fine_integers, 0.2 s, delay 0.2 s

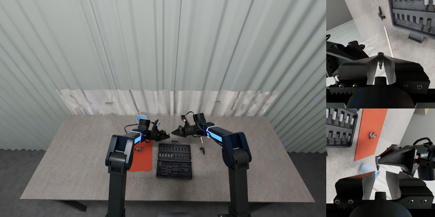R 462 -19 200, 15 87 -46, -30 48 82, 21. L 451 18 177, 17 -86 -48, 29 51 -81, 11. Camera -56 67 1016, 67 -2 -74, -3 -100 0
46250,-1883,20039,-2729,24544,14402,2113,45131,1789,17650,2442,24651,-14011,1051

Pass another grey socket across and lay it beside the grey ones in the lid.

46723,-2183,19971,-2547,24467,14175,2171,45312,1678,18030,2435,24528,-14118,0
